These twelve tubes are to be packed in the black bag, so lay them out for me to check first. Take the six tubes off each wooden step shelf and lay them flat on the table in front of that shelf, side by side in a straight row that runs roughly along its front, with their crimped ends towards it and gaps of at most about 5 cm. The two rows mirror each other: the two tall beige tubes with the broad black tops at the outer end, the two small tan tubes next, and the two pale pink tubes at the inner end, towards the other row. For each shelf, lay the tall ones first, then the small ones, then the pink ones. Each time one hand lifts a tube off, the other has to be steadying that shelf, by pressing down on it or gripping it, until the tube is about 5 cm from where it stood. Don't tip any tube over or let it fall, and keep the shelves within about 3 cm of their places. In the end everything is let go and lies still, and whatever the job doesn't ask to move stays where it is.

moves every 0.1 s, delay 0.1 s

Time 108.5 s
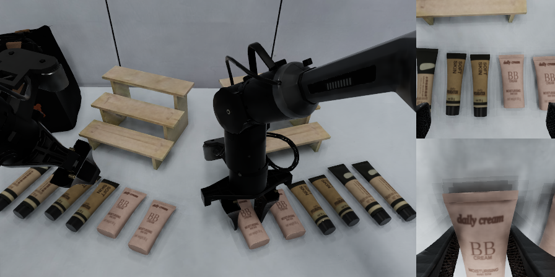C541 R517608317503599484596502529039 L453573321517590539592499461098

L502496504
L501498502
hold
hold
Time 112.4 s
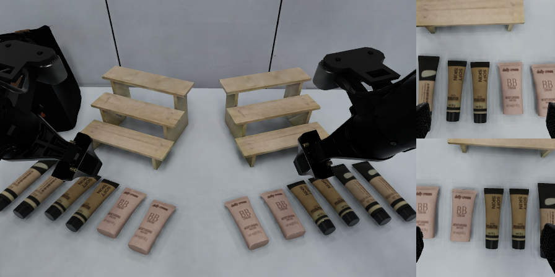C541 R543572322481588544593502536099 L454572322518589542592499461098

hold
hold
hold
hold
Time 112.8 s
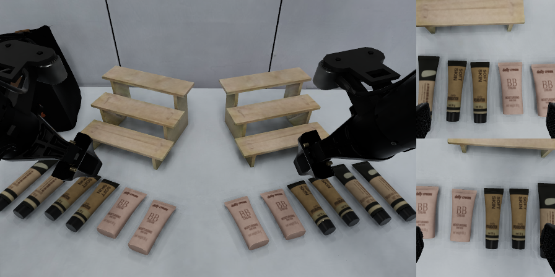C541 R543572322481588544593502536099 L454572322518589542592499461098

hold
hold
hold
hold
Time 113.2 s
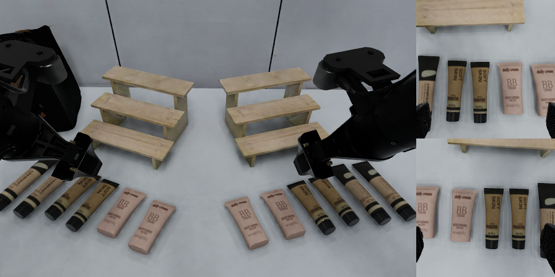C541 R543572322481588544593502536099 L454572322518589542592499461098

done
